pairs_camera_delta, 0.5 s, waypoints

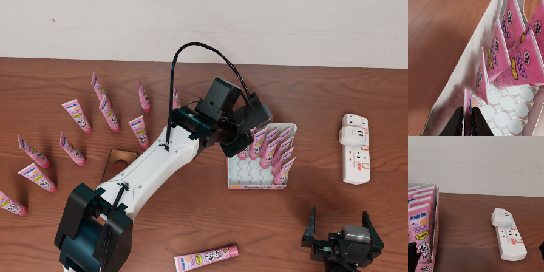R 272 161 680, 16 -86 49, 98 7 -20, 96. L 101 -5 815, 57 9 82, 42 82 -39, 6. Camera 878, 0 -44 -90

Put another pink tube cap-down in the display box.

R: rotation rx=+0.1 ry=+0.0 rz=+0.0 | L: position x=-1 y=-1 z=-1 rotation rx=-0.1 ry=+0.2 rz=+0.1 grip=+11
